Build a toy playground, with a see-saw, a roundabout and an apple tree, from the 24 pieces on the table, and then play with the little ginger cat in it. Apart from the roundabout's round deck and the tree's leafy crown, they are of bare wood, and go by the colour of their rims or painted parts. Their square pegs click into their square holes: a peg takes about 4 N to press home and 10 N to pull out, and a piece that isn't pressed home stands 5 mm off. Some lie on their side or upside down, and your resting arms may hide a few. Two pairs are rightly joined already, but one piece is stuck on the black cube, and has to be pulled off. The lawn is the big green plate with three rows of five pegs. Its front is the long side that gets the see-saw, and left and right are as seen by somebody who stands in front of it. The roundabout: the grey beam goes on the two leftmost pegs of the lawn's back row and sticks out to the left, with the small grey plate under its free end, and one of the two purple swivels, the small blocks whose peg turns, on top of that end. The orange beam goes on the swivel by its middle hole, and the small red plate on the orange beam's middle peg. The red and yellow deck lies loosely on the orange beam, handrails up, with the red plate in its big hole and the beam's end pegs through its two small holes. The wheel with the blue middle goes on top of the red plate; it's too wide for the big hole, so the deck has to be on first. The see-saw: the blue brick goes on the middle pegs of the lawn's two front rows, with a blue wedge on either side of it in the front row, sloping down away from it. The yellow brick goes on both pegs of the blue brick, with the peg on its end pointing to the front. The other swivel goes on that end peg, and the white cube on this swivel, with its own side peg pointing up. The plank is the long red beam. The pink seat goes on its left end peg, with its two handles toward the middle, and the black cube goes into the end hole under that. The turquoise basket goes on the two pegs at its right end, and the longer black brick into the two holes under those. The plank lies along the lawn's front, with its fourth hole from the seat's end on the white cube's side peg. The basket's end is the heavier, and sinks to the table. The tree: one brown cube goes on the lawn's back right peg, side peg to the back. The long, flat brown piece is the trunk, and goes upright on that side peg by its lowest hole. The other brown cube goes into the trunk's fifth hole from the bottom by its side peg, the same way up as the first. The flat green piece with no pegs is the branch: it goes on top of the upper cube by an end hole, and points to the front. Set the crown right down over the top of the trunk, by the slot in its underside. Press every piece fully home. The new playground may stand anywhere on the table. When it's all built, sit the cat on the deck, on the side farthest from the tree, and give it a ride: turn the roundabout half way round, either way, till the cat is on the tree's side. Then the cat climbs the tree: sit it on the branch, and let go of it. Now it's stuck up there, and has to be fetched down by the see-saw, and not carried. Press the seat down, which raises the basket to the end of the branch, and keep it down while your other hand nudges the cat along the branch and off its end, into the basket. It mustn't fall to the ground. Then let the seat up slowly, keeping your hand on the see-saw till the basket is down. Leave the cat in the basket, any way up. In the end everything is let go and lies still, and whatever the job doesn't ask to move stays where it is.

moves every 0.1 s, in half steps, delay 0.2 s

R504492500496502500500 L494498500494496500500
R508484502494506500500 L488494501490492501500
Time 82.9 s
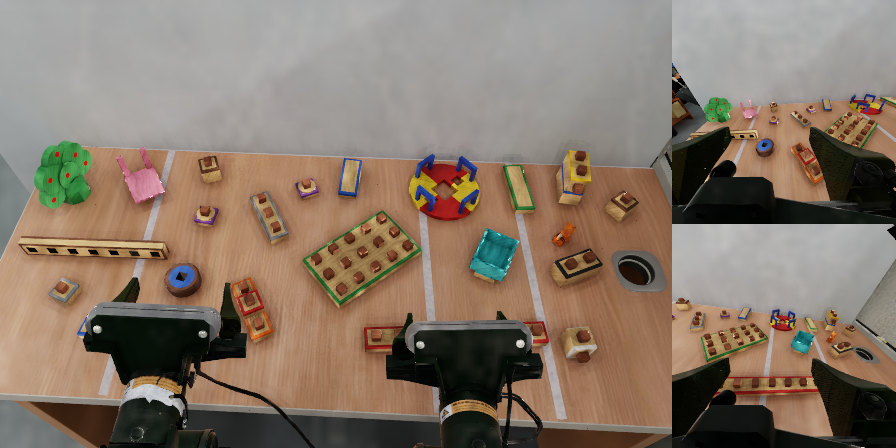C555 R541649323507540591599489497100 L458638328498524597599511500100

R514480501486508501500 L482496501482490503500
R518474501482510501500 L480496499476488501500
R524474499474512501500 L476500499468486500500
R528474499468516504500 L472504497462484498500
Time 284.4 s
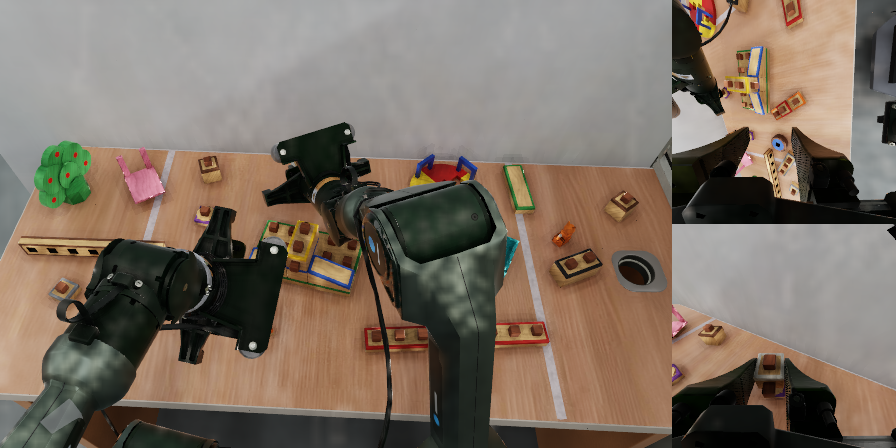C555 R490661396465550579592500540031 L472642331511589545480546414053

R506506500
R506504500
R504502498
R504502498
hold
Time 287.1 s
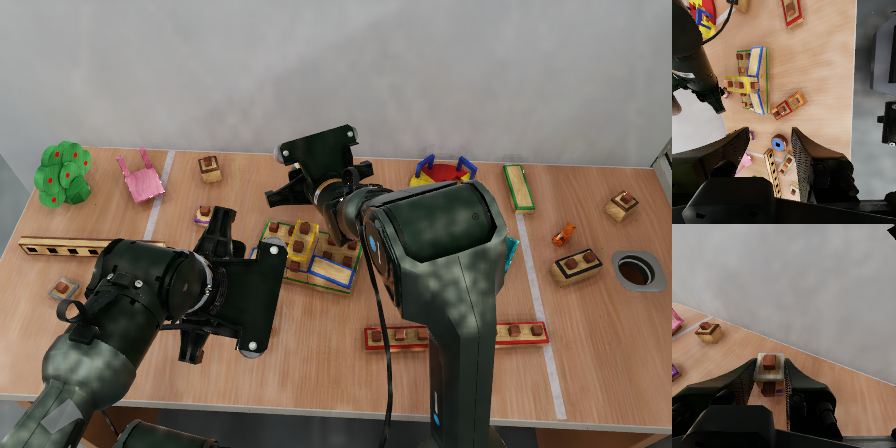C555 R491662396466551579592500539031 L472642331511589545480546414053

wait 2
R498504500
R498506500500498498490
R498510500
R498510498
R498512500
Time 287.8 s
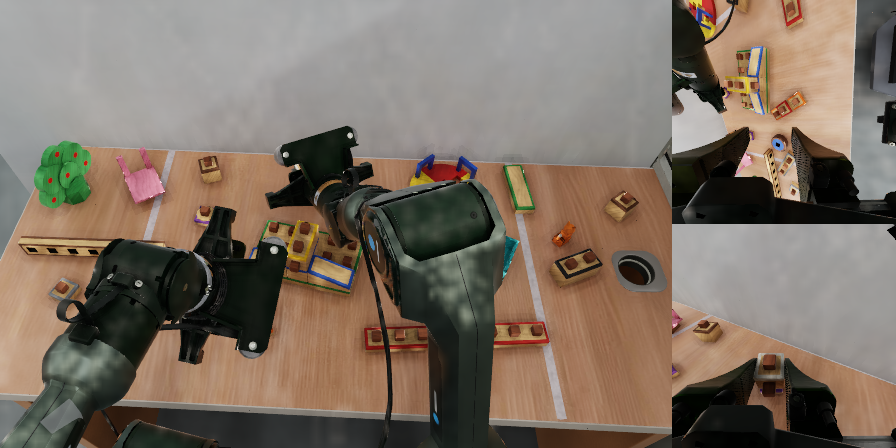C555 R491664396467552579592500539031 L472642331511589545480546414053

R500516498
R500514498
R500506498
R500506498
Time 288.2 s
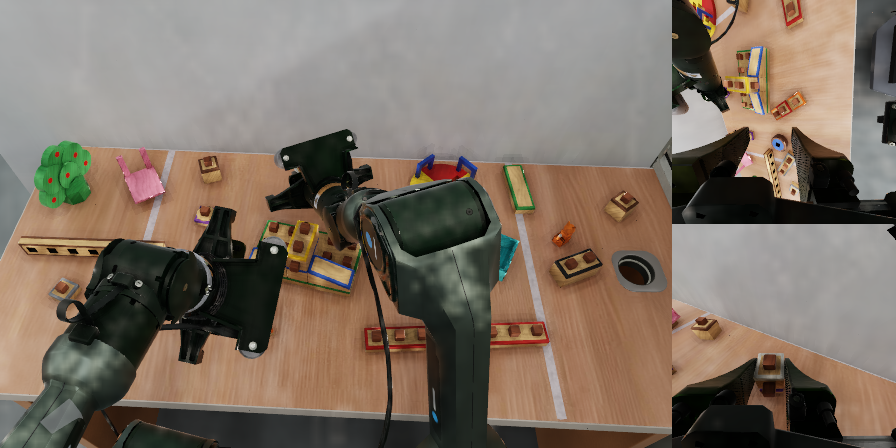C555 R491665396466551579592500539031 L472642331511589545480546414053

R500506498
R500506498
R500506498
R500506498
R500506498
R502504498
R502504498
R500504498
R500504498
R502504498
R500504498
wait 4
R504518494494500498490
R505534488488500497490
R507546482484500495490
R509556478482502493490
R509556476480502493490
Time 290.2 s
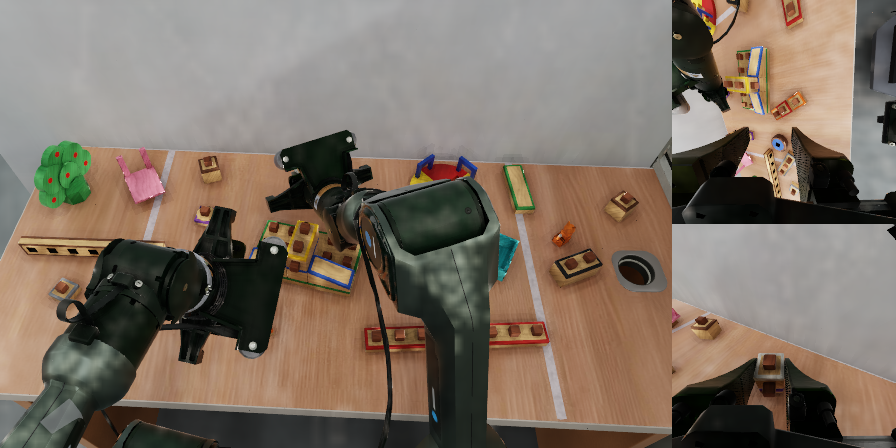C555 R491666396466551579592499540031 L472642331511589545480546414053

R511554475482502493490
R509550478482500493490
R509550478482500493490
R509550478482500493490
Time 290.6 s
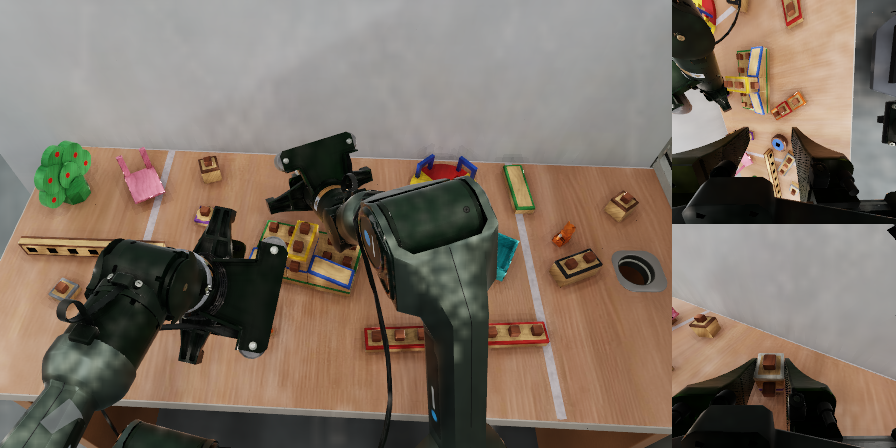C555 R491666396466552579592500539031 L472642331511589545480546414053

R509550478482502493490
R505526488490500497490
R500498498500500500490
R500498502502500502490
R498498504504500502490
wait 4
R496482498 L489488517504494500500
